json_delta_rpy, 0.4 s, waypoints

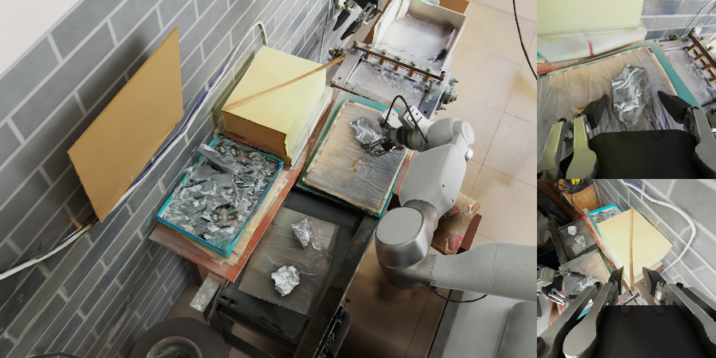R 666 -301 298, 35 57 -74, 85 -53 0, 35. L 499 -199 89, 59 -29 -75, -24 -95 18, 85. Camera 338 692 1301, 24 -45 -86, -88 -48 0

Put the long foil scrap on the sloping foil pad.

{"right": {"position": {"x": -0.1, "y": 0.1, "z": -0.3}, "rotation": {"roll": 0.0, "pitch": 0.1, "yaw": 0.1}, "grip": 0.36}, "left": {"position": {"x": 0.6, "y": 17.2, "z": 38.2}, "rotation": {"roll": 0.9, "pitch": -0.4, "yaw": 3.1}, "grip": 0.85}}
